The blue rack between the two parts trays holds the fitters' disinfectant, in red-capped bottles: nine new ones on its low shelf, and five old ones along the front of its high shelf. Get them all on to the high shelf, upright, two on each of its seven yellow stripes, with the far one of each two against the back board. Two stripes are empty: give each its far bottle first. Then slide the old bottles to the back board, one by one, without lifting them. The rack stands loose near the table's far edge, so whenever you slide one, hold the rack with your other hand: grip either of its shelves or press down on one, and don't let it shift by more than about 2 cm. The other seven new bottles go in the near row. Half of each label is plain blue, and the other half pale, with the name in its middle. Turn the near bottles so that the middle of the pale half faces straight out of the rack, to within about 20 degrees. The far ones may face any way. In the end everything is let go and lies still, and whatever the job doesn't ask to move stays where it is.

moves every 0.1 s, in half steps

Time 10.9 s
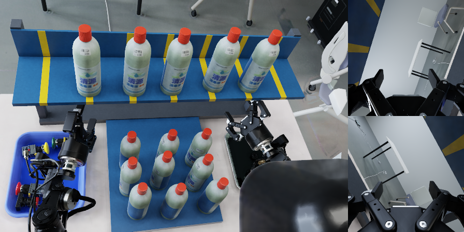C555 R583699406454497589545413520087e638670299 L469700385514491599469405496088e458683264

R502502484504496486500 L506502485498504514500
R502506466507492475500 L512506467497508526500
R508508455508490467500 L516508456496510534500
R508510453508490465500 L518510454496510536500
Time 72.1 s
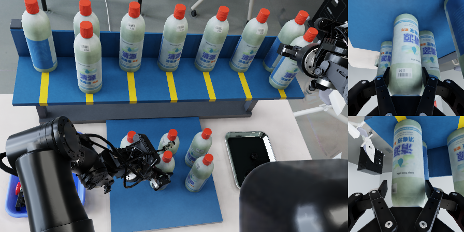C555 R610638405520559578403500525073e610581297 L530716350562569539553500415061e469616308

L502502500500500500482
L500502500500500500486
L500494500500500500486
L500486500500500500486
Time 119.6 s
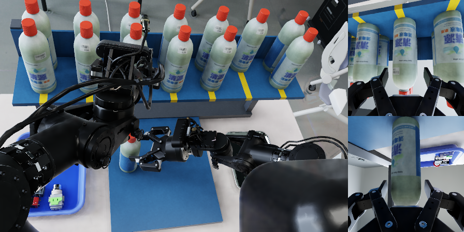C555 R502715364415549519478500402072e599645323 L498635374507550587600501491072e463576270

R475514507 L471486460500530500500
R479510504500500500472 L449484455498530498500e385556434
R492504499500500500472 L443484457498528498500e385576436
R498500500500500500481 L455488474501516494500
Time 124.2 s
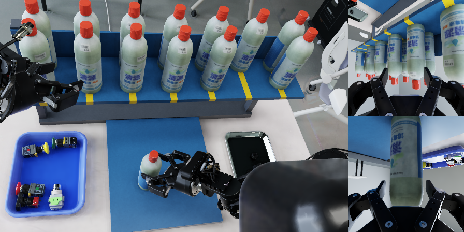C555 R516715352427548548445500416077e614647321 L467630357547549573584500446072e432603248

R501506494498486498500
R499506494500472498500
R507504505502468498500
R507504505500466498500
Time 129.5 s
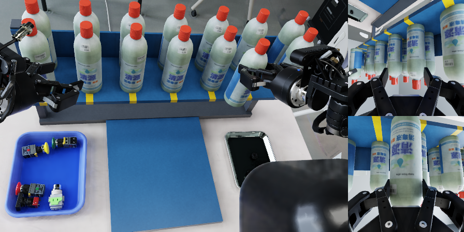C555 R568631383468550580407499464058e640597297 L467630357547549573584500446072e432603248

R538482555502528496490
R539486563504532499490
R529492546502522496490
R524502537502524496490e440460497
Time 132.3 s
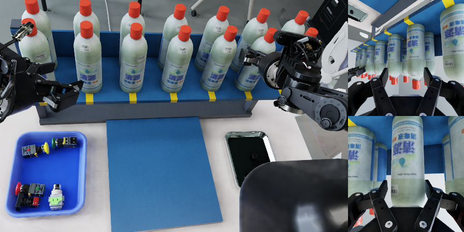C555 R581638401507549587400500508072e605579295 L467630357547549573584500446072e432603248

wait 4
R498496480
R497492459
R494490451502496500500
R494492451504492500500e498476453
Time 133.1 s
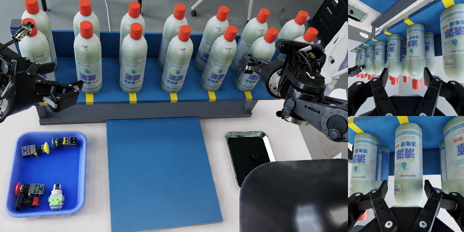C555 R581638394506549587400500506072e607577291 L467630357547549573584500446072e432603248

R499510472508480501500e514486469
R507520495514470500500
R506512483512474501500
R500496468508480503500
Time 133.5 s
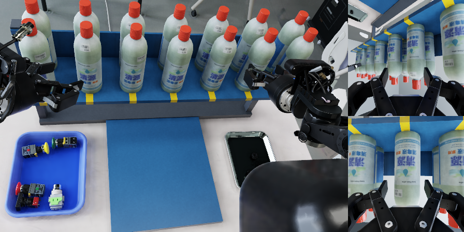C555 R581640390490541590401501488072e612576287 L467630357547549573584500446072e432603248

R490480469510482503500
R498486482506492503500e541504491
R495480473504496502500e542504485
R489470460504496502500
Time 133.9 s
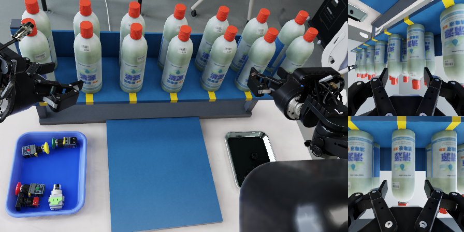C555 R580636384484538591402501482072e619576283 L467630357547549573584500446072e432603248

R487476472
R493488491
hold
hold
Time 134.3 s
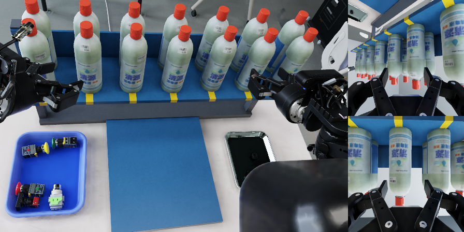C555 R579634382483537591402501481072e620575281 L467630357547549573584500446072e432603248

hold
hold
hold
hold
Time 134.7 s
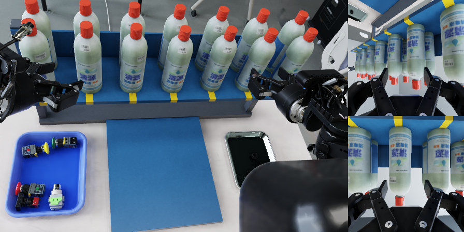C555 R579634382482537591402501481072e620575281 L467630357547549573584500446072e432603248

hold
hold
hold
hold
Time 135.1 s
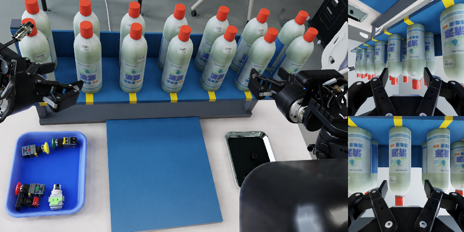C555 R579634382482537591402501481072e620575281 L467630357547549573584500446072e432603248

hold
hold
hold
hold
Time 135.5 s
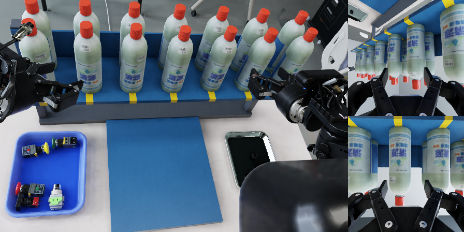C555 R579634382482537591402501481072e620575281 L467630357547549573584500446072e432603248

done
